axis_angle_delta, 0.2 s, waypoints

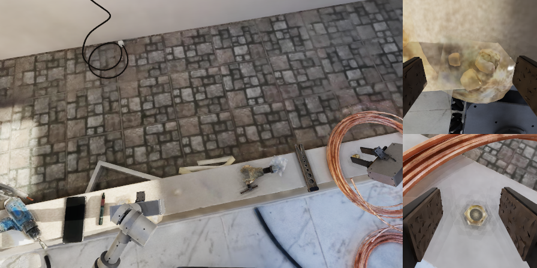R 614 -505 44, 46 41 -79, 67 -74 0, 49. L 411 274 45, 13 2 -99, 15 -99 0, 75. Camera 340 64 972, 35 2 -93, 2 -100 -2

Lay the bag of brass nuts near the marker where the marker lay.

right position: -0.6 -0.8 4.4; rotation: 0.04 -0.77 -0.64 0.6; gripper: 4.8
left position: -0.1 0.0 -2.0; rotation: 0.07 0.91 -0.40 0.2; gripper: 7.2
